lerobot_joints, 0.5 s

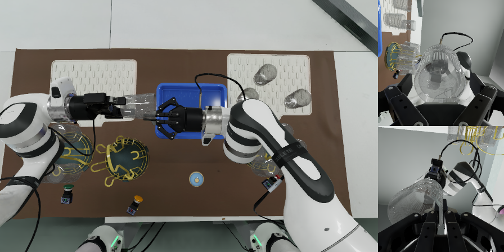R joints 21 14 8 -109 109 116 45, 538 113 311, 5 100 1, -99 5 -10, 8. L joints -9 9 7 -115 -90 87 27, 569 163 318, 1 -100 0, 13 0 99, 88. Camera 449 -1 856, 12 -2 -99, -1 -100 2
{"right_j1.pos": 20.9, "right_j2.pos": 14.4, "right_j3.pos": 8.3, "right_j4.pos": -109.4, "right_j5.pos": 108.6, "right_j6.pos": 116.4, "right_j7.pos": 45.0, "right_grip.pos": 9, "left_j1.pos": -8.8, "left_j2.pos": 8.5, "left_j3.pos": 7.2, "left_j4.pos": -115.2, "left_j5.pos": -90.1, "left_j6.pos": 87.3, "left_j7.pos": 26.6, "left_grip.pos": 100}

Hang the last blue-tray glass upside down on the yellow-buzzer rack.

{"right_j1.pos": 20.9, "right_j2.pos": 14.4, "right_j3.pos": 8.3, "right_j4.pos": -109.4, "right_j5.pos": 108.6, "right_j6.pos": 116.4, "right_j7.pos": 45.0, "right_grip.pos": 0, "left_j1.pos": -8.8, "left_j2.pos": 8.1, "left_j3.pos": 7.2, "left_j4.pos": -115.9, "left_j5.pos": -90.3, "left_j6.pos": 87.7, "left_j7.pos": 26.4, "left_grip.pos": 54}
